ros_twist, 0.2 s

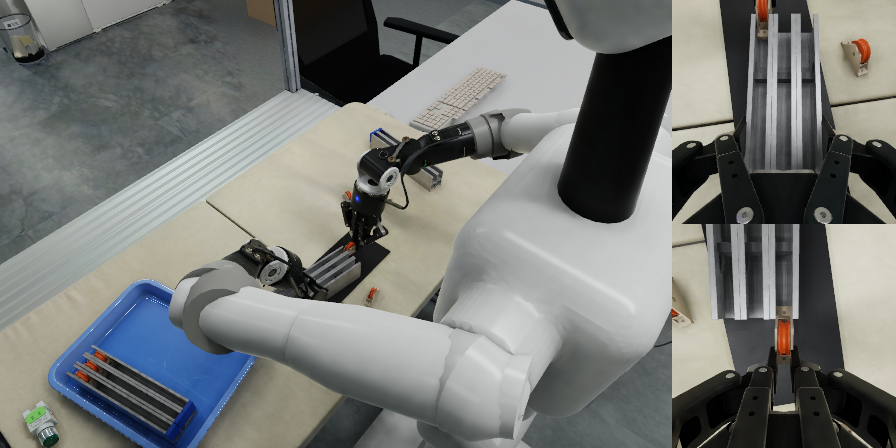R 385 -121 46, 4 20 -98, 98 -18 0, 13. L 390 22 43, -10 -53 -84, -98 17 0, 64. Camera -22 428 881, 43 -50 -75, -76 -65 0

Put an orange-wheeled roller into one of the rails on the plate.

right_twist: {linear: {x: 0.018, y: 0.077, z: -0.002}, angular: {x: 0.00, y: 0.00, z: 0.00}}
right_gripper: {position: 0.000}
left_twist: {linear: {x: 0.000, y: 0.000, z: 0.000}, angular: {x: 0.00, y: 0.00, z: 0.00}}
left_gripper: {position: 0.023}
